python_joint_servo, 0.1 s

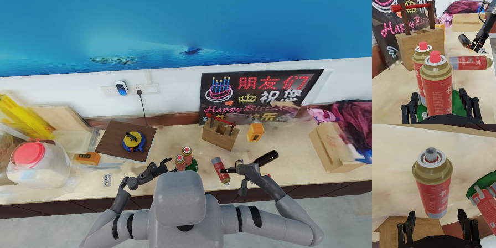R joints -35 66 16 -126 -89 -53 14, 319 -265 96, 37 36 -86, -27 92 27, 72. L joints 14 46 18 -109 -33 -7 -37, 354 67 140, 44 -89 -10, -90 -44 -1, 71. Camera -85 -13 1249, 55 -1 -83, -5 -100 -2
right.servo_j([-0.608, 1.147, 0.282, -2.194, -1.558, -0.928, 0.245])
right.gripper.move(0.072)
left.servo_j([0.249, 0.800, 0.316, -1.904, -0.578, -0.125, -0.653])
left.gripper.move(0.071)

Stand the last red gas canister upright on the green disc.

right.servo_j([-0.663, 1.234, 0.268, -2.197, -1.559, -0.871, 0.223])
left.gripper.move(0.072)
